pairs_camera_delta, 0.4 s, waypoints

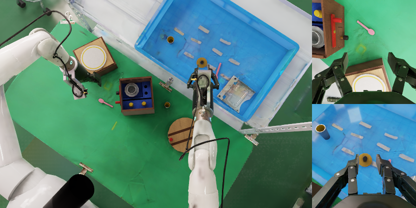R 185 -142 1200, 11 -74 67, 99 4 -12, 35. L -291 -81 1383, 17 29 94, -98 17 12, 78. Camera 1539, 0 -16 -99

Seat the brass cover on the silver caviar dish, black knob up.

R: position x=+2 y=+5 z=+42 rotation rx=-2.0 ry=-0.9 rz=+1.7 | L: position x=+0 y=+0 z=+0 rotation rx=+0.0 ry=+0.0 rz=+0.1
